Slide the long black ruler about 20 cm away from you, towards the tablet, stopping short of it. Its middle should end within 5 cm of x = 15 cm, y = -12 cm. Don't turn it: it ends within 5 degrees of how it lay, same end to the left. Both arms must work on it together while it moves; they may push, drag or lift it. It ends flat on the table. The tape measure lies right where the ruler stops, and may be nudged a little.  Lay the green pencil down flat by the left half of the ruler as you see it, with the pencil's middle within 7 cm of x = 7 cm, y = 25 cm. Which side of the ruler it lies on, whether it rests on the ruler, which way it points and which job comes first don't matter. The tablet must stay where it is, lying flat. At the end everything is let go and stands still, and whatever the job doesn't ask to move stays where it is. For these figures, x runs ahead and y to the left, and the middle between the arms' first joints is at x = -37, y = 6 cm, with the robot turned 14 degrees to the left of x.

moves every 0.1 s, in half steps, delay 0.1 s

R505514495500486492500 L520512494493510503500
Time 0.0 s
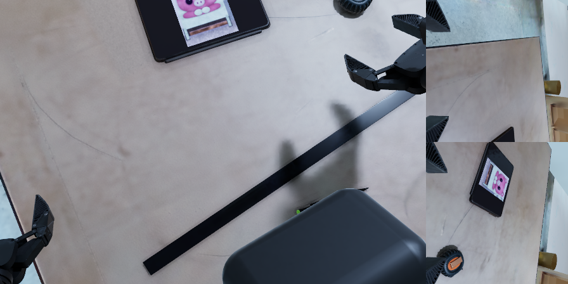C578 R563720347449558563577499564108e612707234 L413720275486557581598499518108e471709169

R511526488497474485500 L539526488489522506500
R520538484495468478500 L551534485486528507495
R518538484497466479500 L553540481485528505495
R518540484497466479494 L553540481483528504493
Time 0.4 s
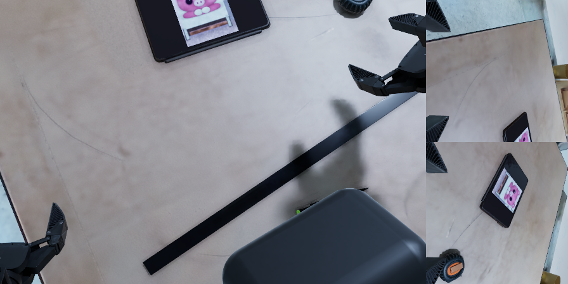C578 R564725345444564552563492577108e622701236 L420725274495562578600504503107e468705162

R520542482495466478494 L553540481482530506495e459460456
R522540484495466478492 L553538481484530507495e458460460
R522540484497466479494 L554540479482530506500
R520538484497466477494 L553542481483530504495
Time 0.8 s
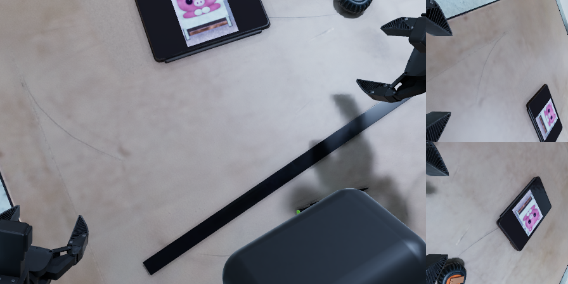C578 R567732342442573536540487591102e634692241 L430732270507571570598508482101e461698154

R520540482495466476500 L553538483485528505500
R518538484495466478495 L553538481484528507495
R518540484497466479500 L556538480484530507500
R518538484497466479495 L557536482484530507495
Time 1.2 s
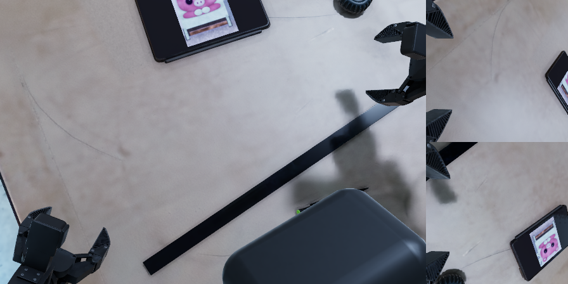C578 R570739339447582521514484598096e641683248 L440739267517579559592509462096e452692151

R518540482495466478500 L555536482483530504500
R518538484497466479495 L555536482485530505495
R518538482497464479500 L551536483484530507500
R518538482495464478495 L553536483484530507495
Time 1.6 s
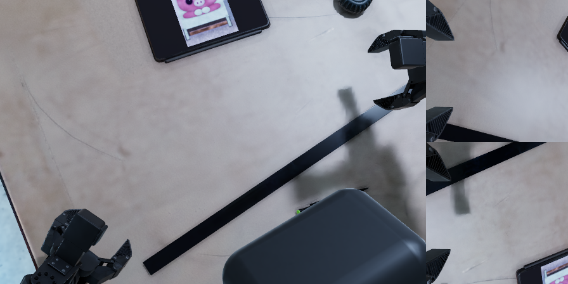C578 R573746336456590507487486598092e645676257 L451746263524586546581508442091e440687154

R518538484495466478500 L551534485484530507500
R515534487496468481495 L549532484487526505495
R513528488498472483500 L539526488489522506500
R512522490499478487500 L533522489491518504500
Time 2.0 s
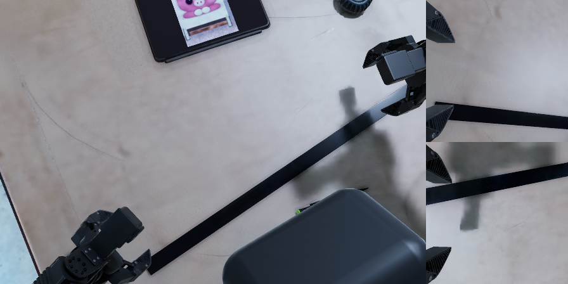C578 R576753332469595495463492592087e647669267 L461753260528591532569504427086e430684161

R507512495499488494500 L517512496495512503500
R507510495499490494500 L513512495496510501500
R507510495500490492500 L513512495493508503500
R505512495497490493500e498480526 L515512495493508503500
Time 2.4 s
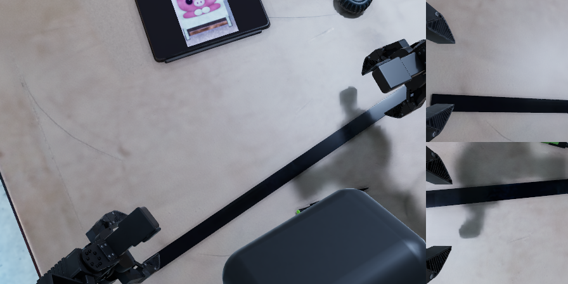C578 R577756331475597492453495588086e647666272 L465756259529592525562502422085e426685167

R505510497497490493500e497482524 L513508497498508502500e499508514
R506508499499492494500 L509508496498506502500e501506506
R504506499501492496500 L511508494496506501500
R504506499501492496500 L511508496496506501500
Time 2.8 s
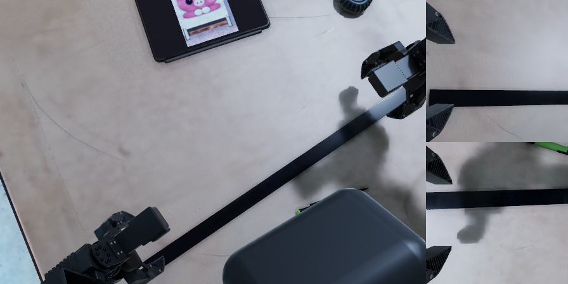C578 R578758330480597489448498585086e646663276 L468757258528593521558501418085e425686170

R504506499499494496500 L509508498498506502500
R502504500 L507506497
L502502498
hold
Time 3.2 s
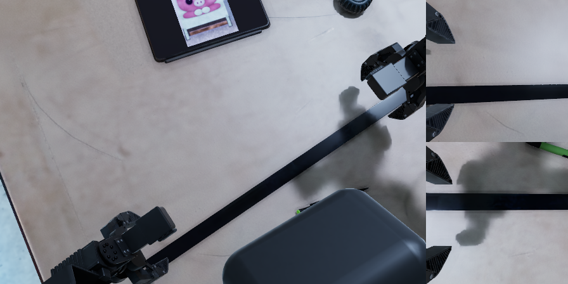C578 R579759330482598489445500583086e646662277 L470758258529594519555500417085e425686172

hold
hold
R510504484500498500461 L512506482498500500461
R516508473500498500461 L521508468500500500461
R517510471500500500468 L526508467498500500469
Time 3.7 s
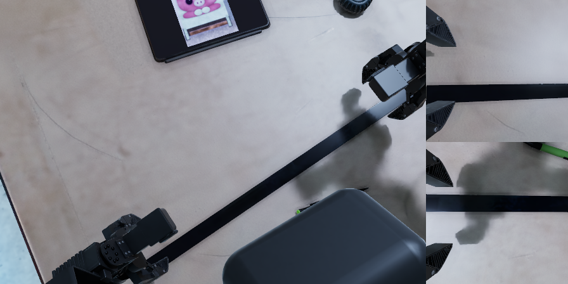C578 R580759329482598489444499583070e646662276 L470759256528594519556500417068e425686171

R513516478500500500486 L518512475498500500487
R509520486 L514516485
R508520490 L512518484
R508516492 L508516490
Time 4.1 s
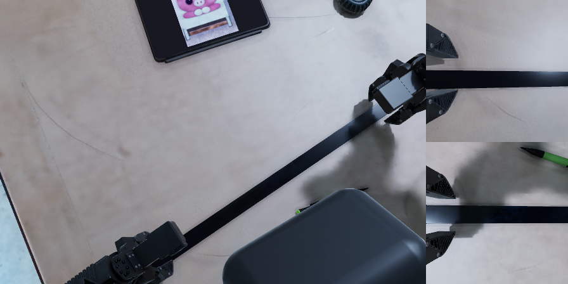C578 R582762325482598489444499583048e647663272 L473761252528594519556500417047e426686168

R503514495 L506514493
R503514497 L502512498
R502514500 L502514498
R502512502 L502514498e514508491
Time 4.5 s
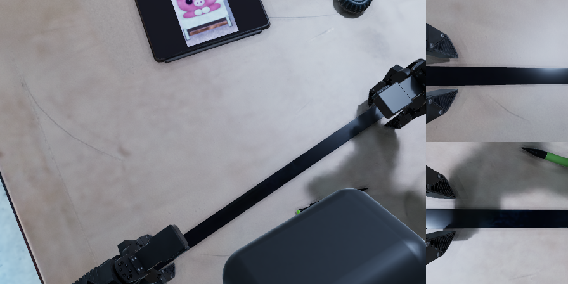C578 R583765324482598488444500583048e647664272 L474764251528594519556500417047e427686167

R500512502 L502514498e514508491
R500508500 L502510498
R502506500 L500504500
R502504498 L498504498
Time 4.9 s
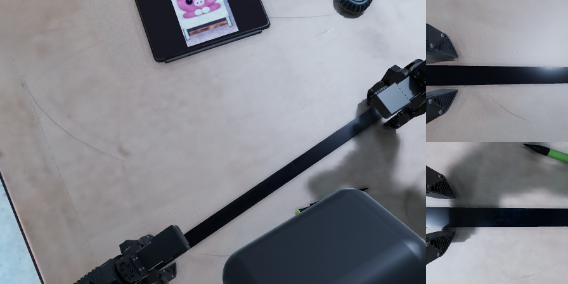C578 R582766324482598489444499583048e647664273 L474766251528594519555500417047e429687166

R502504498 L498504498
R502504498 L498504498
R502504498 L498504500
R505504497 L498504498
R505504497 L498504498
R502504498 L498504500
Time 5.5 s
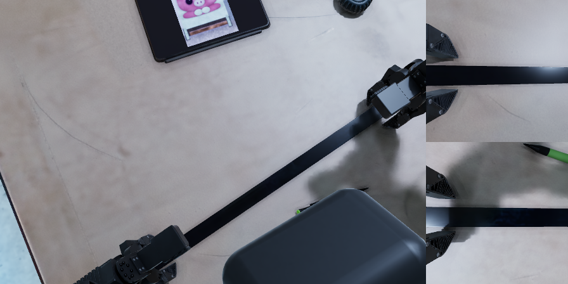C578 R582766324482598489444499583048e647664273 L474766251528594519555500417047e429687166

R502504498 L498504498
R502504498 L498504498
R502504498 L498504500
R502504498 L498504498
R505504497 L498504498
R505498497 L498498500
R505494497 L498494500
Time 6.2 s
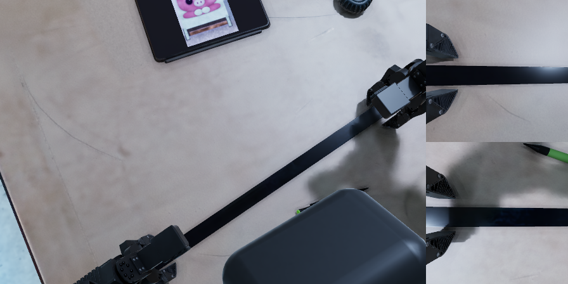C578 R582766324482598489444499583048e647664273 L474766251528594519555500417047e429687166

R502494498500500498465 L500494500500498500465
R500496500500498500465 L502496500500498500465
R500498500500498500473 L500498500500500500474
R500500498500500500486 L500500500500500500485
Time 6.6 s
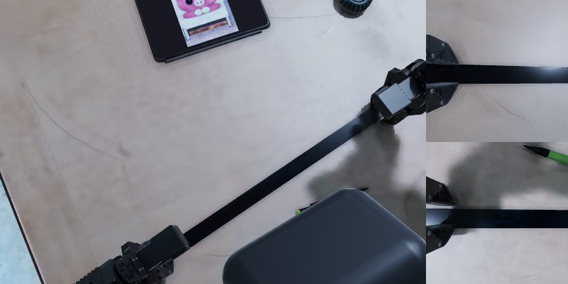C578 R583765324482598489444499583028e647664273 L474765250528594519556500417028e429687166

R500500498500500500486 L500500502500500500485
R502500500498500500486 L500500502500500500485
hold
hold
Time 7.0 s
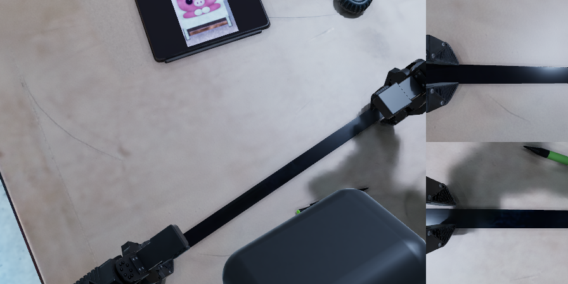C578 R583765324482598488444499583028e647664273 L474765251528594518556499417028e429687166

hold
hold
R488498518 L489498520
R477496538 L477496540
R468496552 L467496554
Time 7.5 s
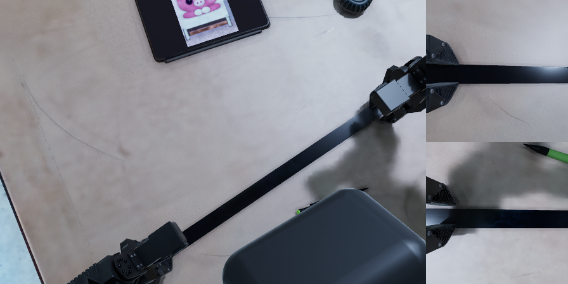C578 R582765326482598488444500583028e646664275 L473765253528594518556499417028e428688168

R465496558 L467496558
R464496560 L464496560
R462496561 L464498560
R461496563 L464498560
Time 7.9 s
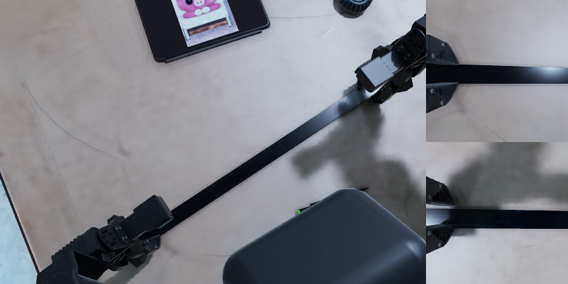C578 R576765336483598487444501583028e640670282 L467765263529594518556499417028e427691176

R461496563 L465498558
R461496563 L465498558
R462496561 L465498558
R465496556 L468498552
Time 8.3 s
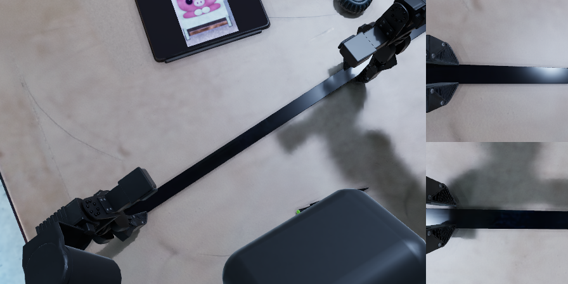C578 R569765347483598487443501582028e631679288 L460765274528594518556499417028e426694184

R471496549 L472498543
R475498539 L478498534
R484498525 L487500520
R489498520 L490500516
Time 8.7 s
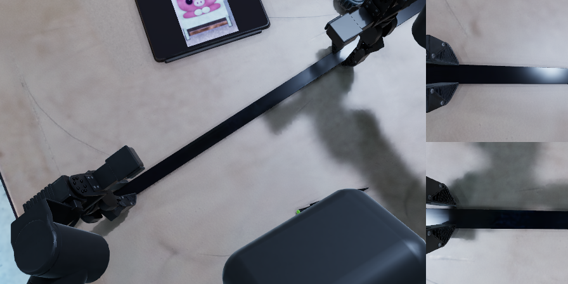C578 R564765355482598488443500583028e624683293 L455764282528594519556500417028e425695190

R490500518 L492502517
R489498520 L490500516
R490498516 L493500513
R491500514 L493500511
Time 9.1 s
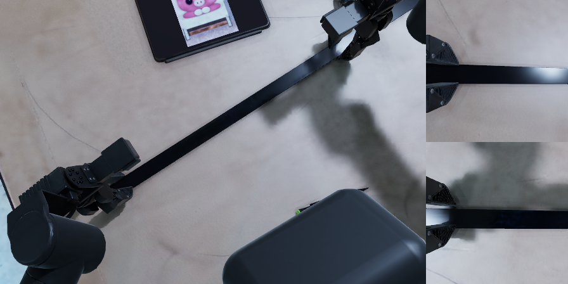C578 R562765358482598488444500583028e621684295 L453765286528594519556500417028e425695193

R491500514 L493502511
R493500515 L493502511
R493500513 L494500509
R496500509 L497500505
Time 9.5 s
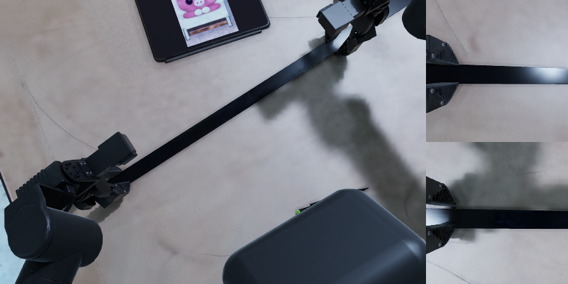C578 R561765361482598488444500583028e619685296 L452765288528594519556500417028e425695195

R497500505
hold
hold
hold
R500500502502500500520 L502500498500500498519
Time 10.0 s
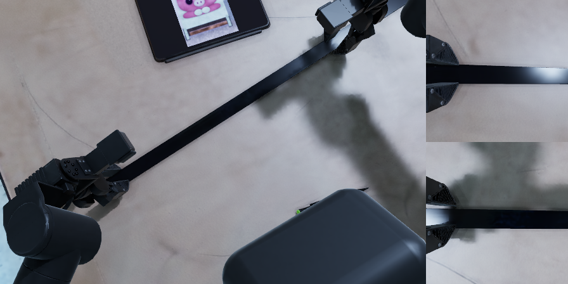C578 R560765361482598488444500583028e618685297 L452765289528594519556500417028e425695195

R500500502502500500520 L502500498500500498519
R500500500500500500517 L500500500500500500516
R500498500500500500507 L500500500500500500507
hold
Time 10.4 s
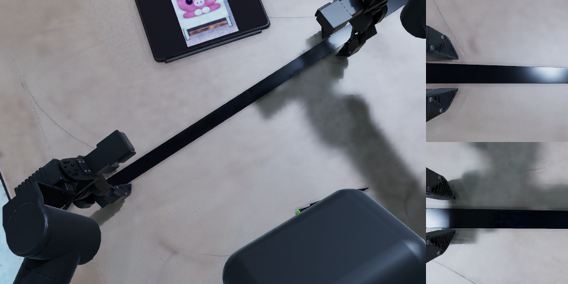C578 R560765362482598488444500583045e618685296 L452765288528594519556499417044e425695195

hold
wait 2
R500478490 L500490500
R500454480 L500478500
R501446467 L498468502
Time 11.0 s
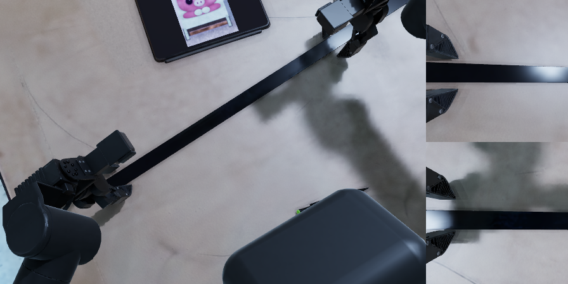C578 R560762360482598488444500583046e620684296 L452764288529594518556499417045e425695195

R503450460 L497464503
R504464446500502500500 L496462501502500502507
R503474439500504502500 L496462501502500502507
R503492431497504503500e547468472 L494464499502500500508
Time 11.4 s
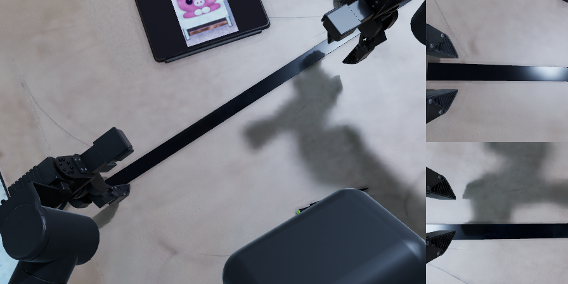C578 R560753352482598489445499584046e628680291 L452757288528594518556499417048e423693195

R505502429497506503500e545468471 L491466496502500500505
R510506426498506502500 L488468491502500500507
R506508426498506502500 L488470489500500500505
R506508428496506501505 L487474487500500500508
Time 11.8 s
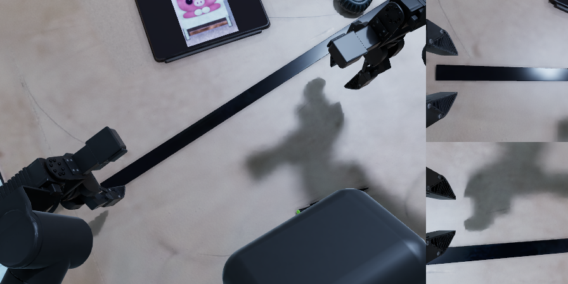C578 R561752339478597489449498586046e636674285 L450751286528594519556500417056e421691194

R504508425495506503505 L485474484500500500506
R506508428497506503505 L484478482500500500508
R506508426498504502500 L482480480500500500506
R506508426496506501500 L482482480500500500508
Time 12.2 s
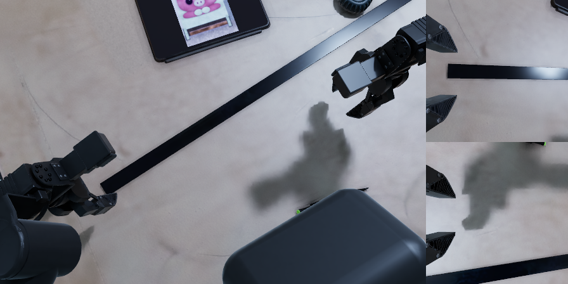C578 R561753325476596489453498588050e642671278 L447747283528594519556500417064e419687191

R506508428497506503500 L480482479500500500505
R506508428497506503500 L480484477500500500507
R506508426495506503500 L480484477500500500505
R504506427497506503500 L482484478502502500508
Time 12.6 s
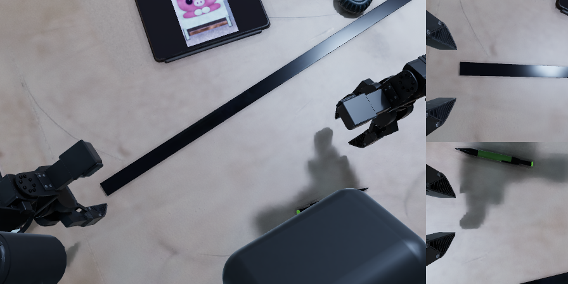C578 R562754311473596489457499590051e646670268 L443743279528594519557499418071e417684186

R503506429497508503500 L480484479502502500506
R504506427497508503505 L480484477500500500508
R503506429497506503505 L480484479500500500506
R505506433496506501505 L482486482500500500507
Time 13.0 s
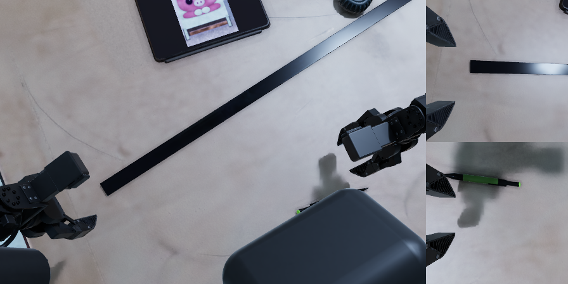C578 R563755298470595489461498592053e649669257 L439740274529594519556499417079e416680180

R504506444498506502500 L483488484500500500505
R502504453 L489490485
R503502470498502502500 L493494492
R501502478 L495494493500500502505
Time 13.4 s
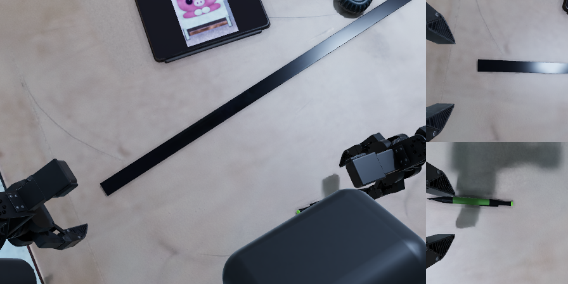C578 R563756288469594489464499593056e650667248 L436738271529594519556499417085e415676177

R500502480500504502500 L495494493500500500505
R501502478 L495494493
R500502480 L495496495
R500500484 L495496495
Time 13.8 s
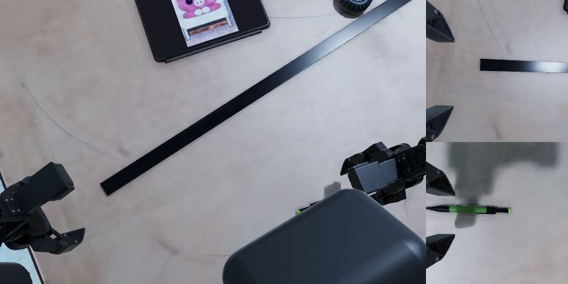C578 R563757284468594489466499594056e650666245 L435737270529594519556499417089e415675175

R499500485 L497496495
R501502486498502502500 L497496495
R501502486e497502477 L499496496
R500500490 L498496498
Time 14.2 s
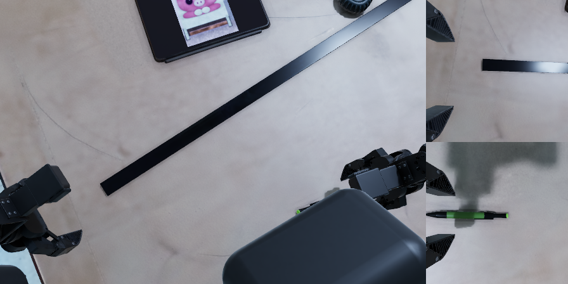C578 R563757281468594489466499594056e650665243 L434737269528594519557499418089e415675174

R499500494
hold
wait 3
R487514495
R475530490
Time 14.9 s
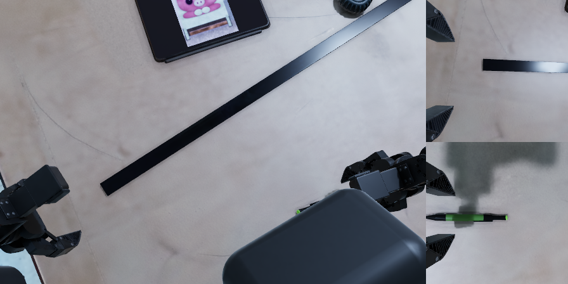C578 R563757280467594489467500594056e650666241 L434736269529594519556499417089e415674174

R472534490500500500492
R471530492500500500492
R479522495500500500492
R484516498502500500495
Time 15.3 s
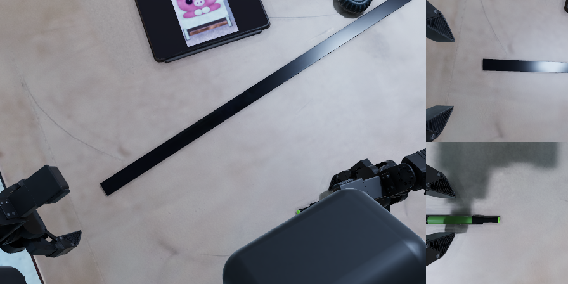C578 R558763278467594488467500594050e648672245 L434736269529594519556499417089e415674174

R493508503502500500460
R498502502500500500460
R500500502500500500462
R500500502500500500481
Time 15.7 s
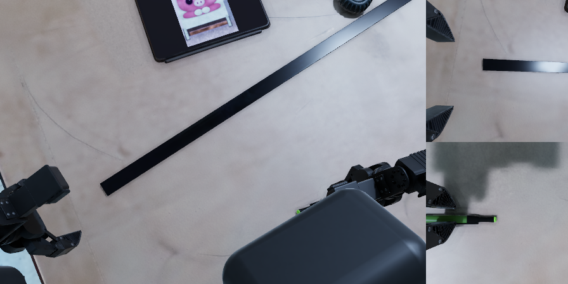C578 R557765278467594489467500594015e647674246 L434736269529594519556499417089e415674174

R500500502500500500492
R502500502500500500492
R502500500500500500492
R502488500
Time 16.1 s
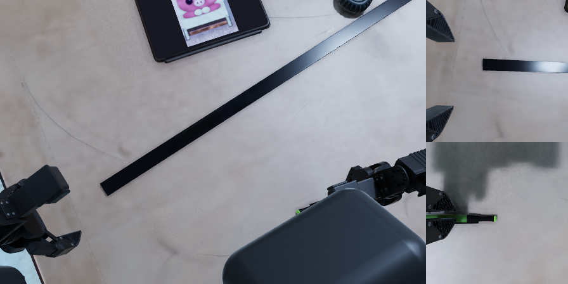C578 R557765278467594489467500594010e647674246 L434736269529594519556499417089e415674174

R500476500
R500458500e503492488
R500446500e505488487
R500464502
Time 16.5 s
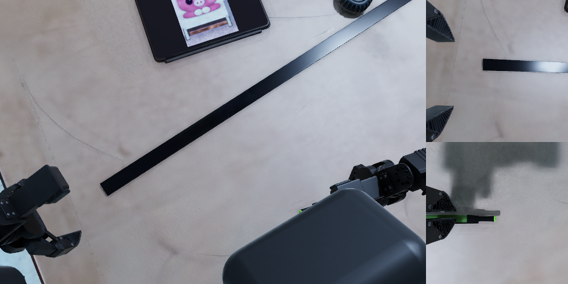C578 R557759277467594488467500594010e648672245 L434736269529594519556499417089e415674174

R499488504
hold
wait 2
R479488512
R458476521
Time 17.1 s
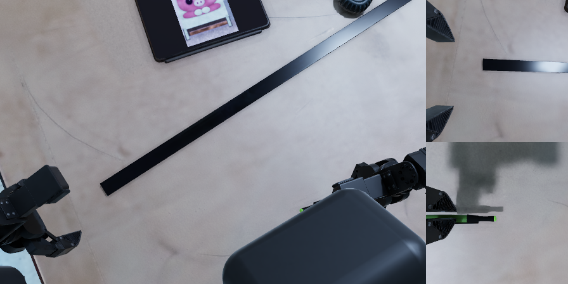C578 R556756278468594489467500594010e647673246 L434736269529594519556499417089e415674174

R436472531
R431478534
R427486535
R427492535
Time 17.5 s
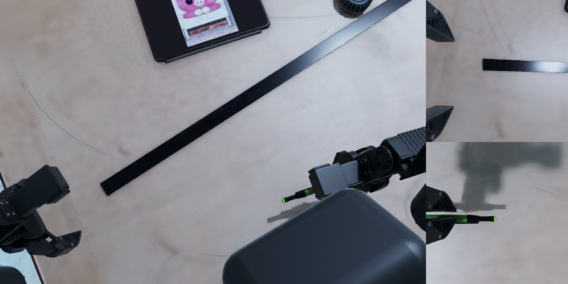C578 R546752283468594488468501595010e640683258 L434736269529594519556499417089e415674174

R427494533e429566552
R429494535e426560545
R427498533
R429498533
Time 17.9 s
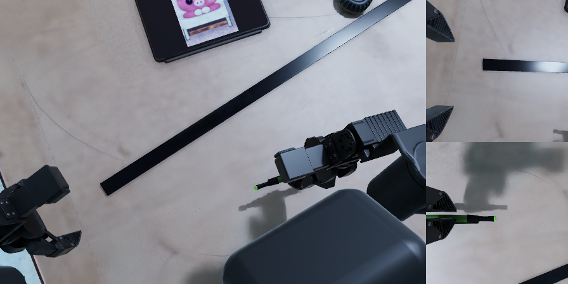C578 R533751289468594488467501594010e627695269 L434736269529594519556499417089e415674174

R429496533
R431496534
R431496534
R431498534
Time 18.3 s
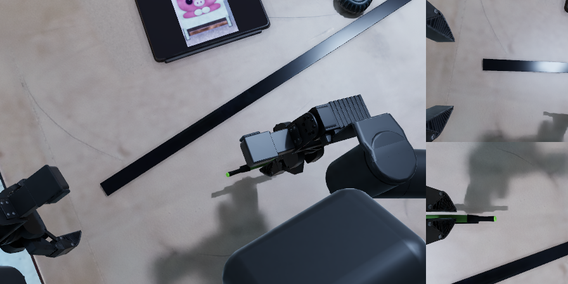C578 R520751295468594488467500594010e613702278 L434736269529594519556499417089e415674174

R433498534
R433498534
R433496532
R433496532e434496539
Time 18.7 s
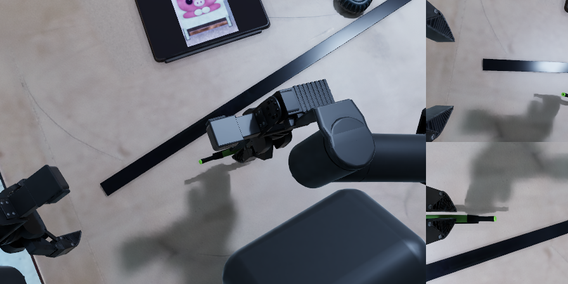C578 R507751301468594489467500594010e599704285 L434736269529594519556499417089e415674174

R433498532e436492537
R433496534
R433496532
R433498532
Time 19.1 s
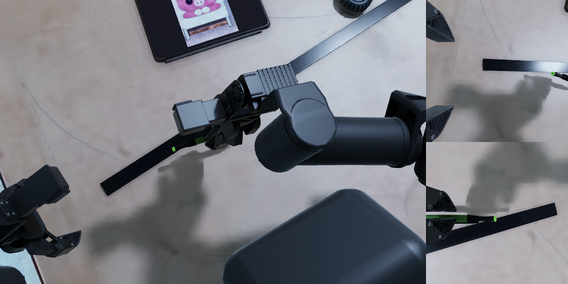C578 R494751307468594489467500594010e587703290 L434736269529594519556499417089e415674174

R433498532
R434498530
R433500532
R433502532e440478520
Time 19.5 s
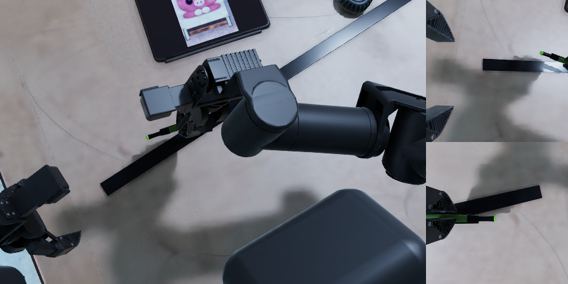C578 R481752313468594489467500594010e574702293 L434736269529594519556499417089e415674174

R438512531e443478516
R442518532
R464514517
R473518512
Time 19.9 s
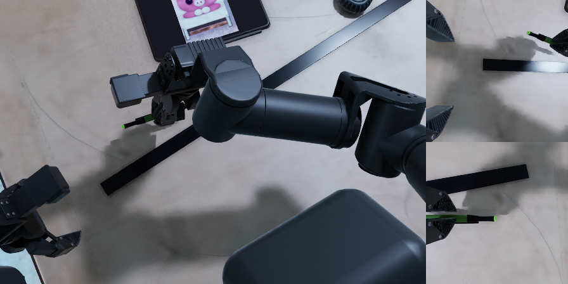C578 R469754319468594489467500594010e563699295 L434736269529594519556499417089e415674174

R472524514
R473526510e476488505
R482516508e485486511
R488514510
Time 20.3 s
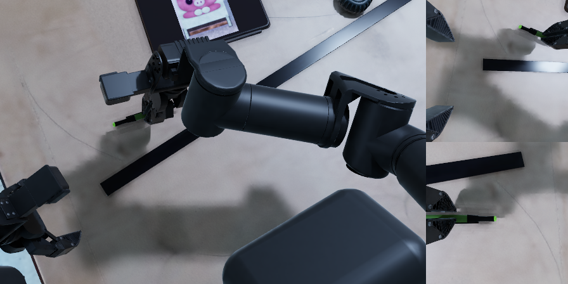C578 R464759321467594489467500594010e559698294 L434736269529594519556499417089e415674174

R489516506
R489516502
R491512502
R493510503e495488511
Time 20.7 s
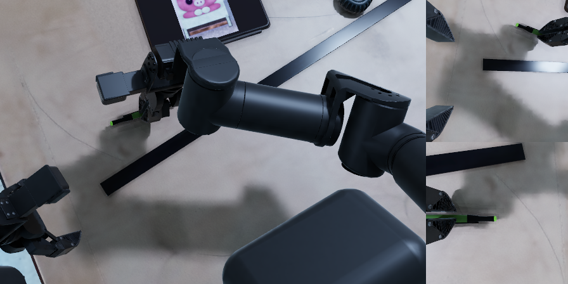C578 R462762322468594489467499594010e557697295 L434736269529594519556499417089e415674174

R493510503e497486514
R496508509
R495510505
R496506499
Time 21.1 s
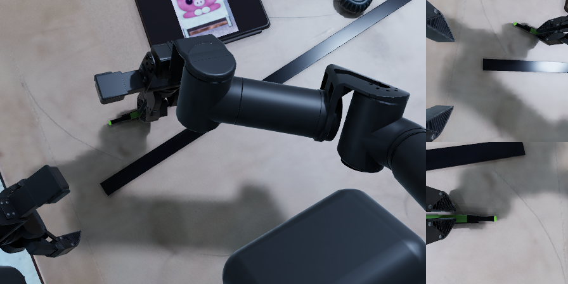C578 R461764323467594489467499594010e556695296 L434736269529594519556499417089e415674174

hold
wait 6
R500502498500500500534
R500502498500500500534
R500502500500500500528
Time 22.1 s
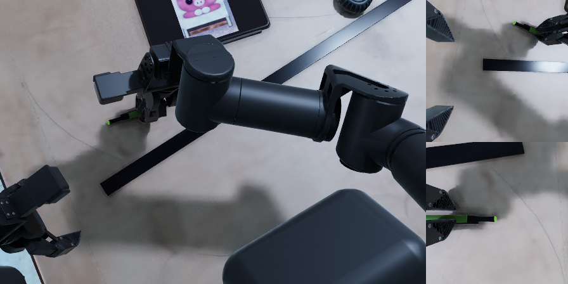C578 R461764323467594489467499594022e556695296 L434736269529594519556499417089e415674174

R500498502500500500512
hold
hold
hold
